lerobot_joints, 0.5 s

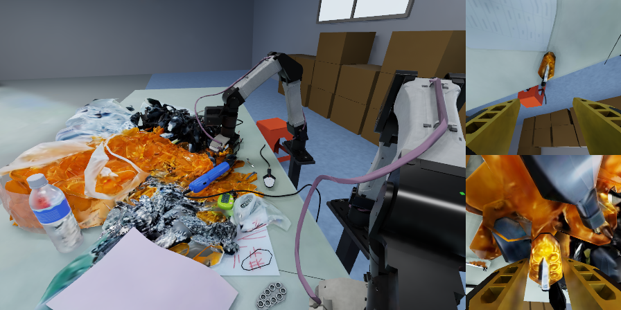R joints 9 106 71 -50 14 -48, 349 -215 53, 12 -23 -97, 82 -52 23, 47. L joints 52 112 96 -77 -16 78, 187 541 130, -23 14 -96, -45 -89 -2, 77. Camera 421 641 503, -11 -87 -49, -99 13 -1
{"right_j1.pos": 9.2, "right_j2.pos": 106.1, "right_j3.pos": 70.7, "right_j4.pos": -49.9, "right_j5.pos": 14.5, "right_j6.pos": -47.9, "right_grip.pos": 49, "left_j1.pos": 51.6, "left_j2.pos": 111.5, "left_j3.pos": 96.0, "left_j4.pos": -76.7, "left_j5.pos": -15.6, "left_j6.pos": 78.2, "left_grip.pos": 82}

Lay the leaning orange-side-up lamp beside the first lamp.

{"right_j1.pos": 11.5, "right_j2.pos": 100.0, "right_j3.pos": 78.6, "right_j4.pos": -62.0, "right_j5.pos": 14.8, "right_j6.pos": -42.5, "right_grip.pos": 38, "left_j1.pos": 47.0, "left_j2.pos": 110.1, "left_j3.pos": 97.3, "left_j4.pos": -76.4, "left_j5.pos": -15.6, "left_j6.pos": 68.7, "left_grip.pos": 82}
